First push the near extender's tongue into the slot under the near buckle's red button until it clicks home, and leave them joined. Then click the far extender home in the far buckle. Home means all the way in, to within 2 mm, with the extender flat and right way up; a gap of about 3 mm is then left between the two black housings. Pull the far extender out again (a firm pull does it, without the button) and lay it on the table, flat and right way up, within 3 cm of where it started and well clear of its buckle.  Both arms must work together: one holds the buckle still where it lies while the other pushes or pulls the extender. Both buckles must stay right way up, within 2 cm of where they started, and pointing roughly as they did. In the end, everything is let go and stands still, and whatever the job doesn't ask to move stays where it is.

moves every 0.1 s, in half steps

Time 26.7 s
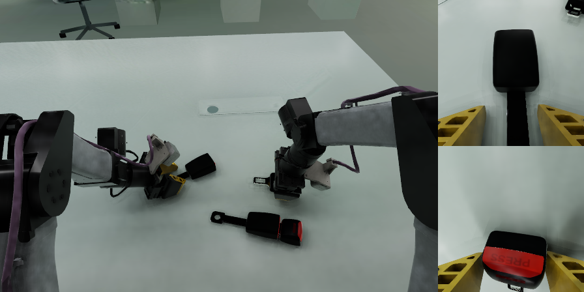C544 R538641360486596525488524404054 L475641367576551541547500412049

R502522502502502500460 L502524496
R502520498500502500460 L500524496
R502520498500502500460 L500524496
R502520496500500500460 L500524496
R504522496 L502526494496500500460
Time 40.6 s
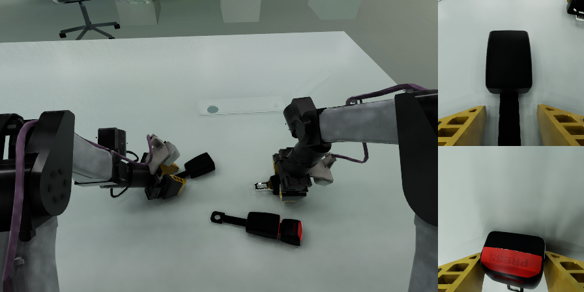C544 R539641358481596519509521403052 L476641366577550539547496412048

R497502508506502502490 L498426500
R498502504504502502523 L497404490506500502500
R500500502502502502523 L495388484512502501500
R500502500502502502521 L493394480514502501500
R501506492 L494414474512502501500
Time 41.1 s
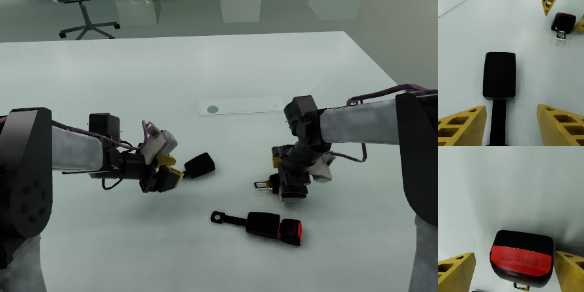C544 R538640360481595523508525404074 L476629362576552538547495412048

R501494488 L497446482510504499500
R501484482 L497466492510504499500
R502458476 L496472502512502499500
R502436470 L496470504512502499500
R500434476 L494468506514502499500
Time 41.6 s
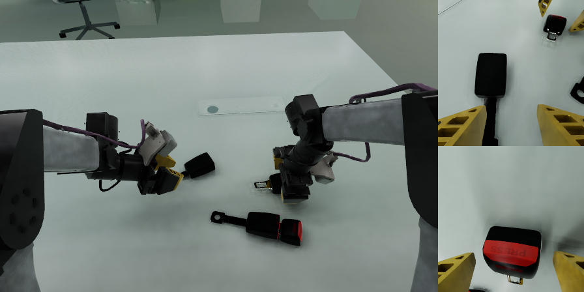C544 R539638358481596521508523403074 L476627359576553536547493412048

R499430480 L493466510514502499500
R499438480 L493464510516502499500
R499440480 L493464512516502499500
R499442482 L493464512516502499500
R499452486 L495464512516502499500
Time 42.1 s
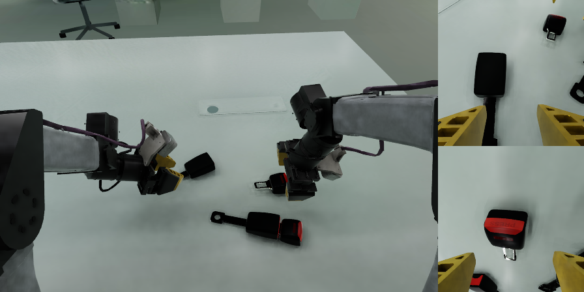C544 R540630354481596521508523403074 L476627358577553536547492412048

R499458486 L493464512516502499500
R499462488 L493464512516502499500
R499460488 L493464512516502499500
R499460486 L493464512516502499500
R499460486 L493464512516502499500
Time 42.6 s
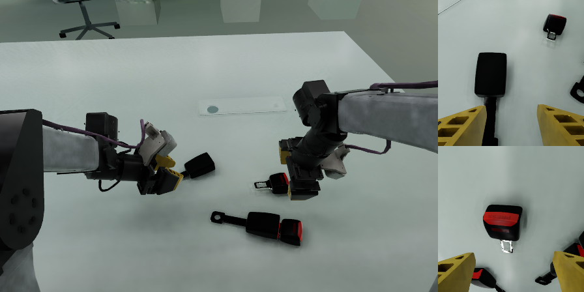C544 R540627352481596521508522403074 L476627359576553537547493412048

R499464488 L495466512514502499500
R497472490 L499470510512502499500
R496478494 L503480508510502499500
R496480494 L504486506506502498500
R496480496 L504486506506502498500
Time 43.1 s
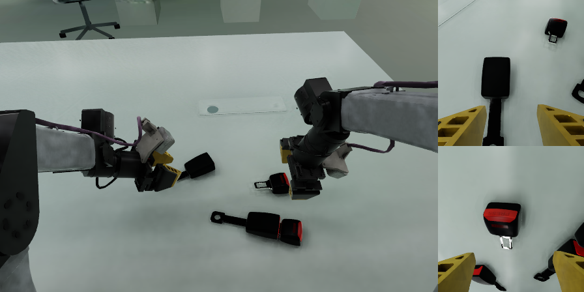C544 R540625352481596521508523403074 L475624359576552539547497412048

R496480496 L504488504506502498500
R496480496 L504488504506502498500
R496480496 L504488504506502498500
R496480496 L504488504506502498500
R496480496 L504488504506502498500
R496482496 L504490504504502498500
R496488498 L504492502
R496496498 L502496502
R496502496
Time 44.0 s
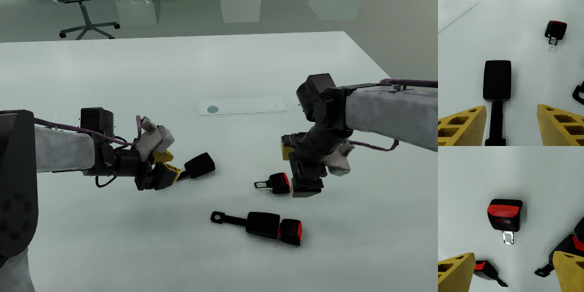C544 R540623351481595523508525403074 L475623360577551539547498412048

R496502498
R496502498
hold
R496502498
hold
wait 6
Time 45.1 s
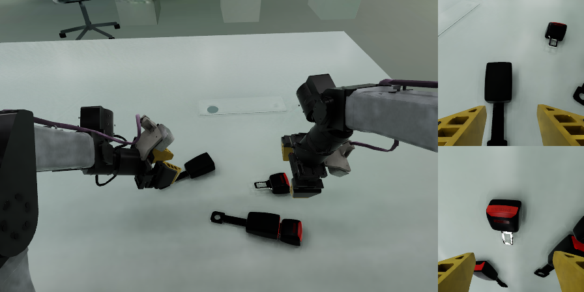C544 R540623351481596522508524403074 L475623360577551540547499411048

hold
hold
hold
hold
hold
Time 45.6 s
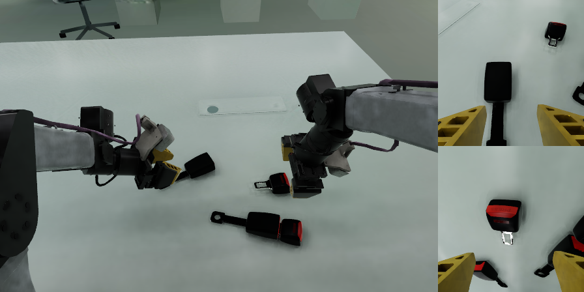C544 R540623351481596522508524403074 L475623360577551539546498411048

done
